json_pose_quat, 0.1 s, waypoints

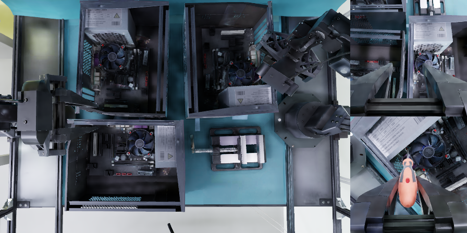R 140 -267 239, -10 0 -99, 59 81 -6, 21. L 2 186 353, 0 -71 -71, -100 -1 1, 41. Camera -19 14 830, 5 -2 -100, -1 -100 2
{"right": {"position": [0.140, -0.267, 0.239], "rotation": [0.049, -0.310, -0.949, 0.016], "gripper": 0.021}, "left": {"position": [0.002, 0.186, 0.353], "rotation": [0.272, 0.657, -0.649, 0.270], "gripper": 0.041}}

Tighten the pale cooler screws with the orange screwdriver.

{"right": {"position": [0.140, -0.267, 0.237], "rotation": [0.051, -0.314, -0.948, 0.011], "gripper": 0.000}, "left": {"position": [0.002, 0.187, 0.353], "rotation": [0.272, 0.655, -0.652, 0.268], "gripper": 0.042}}
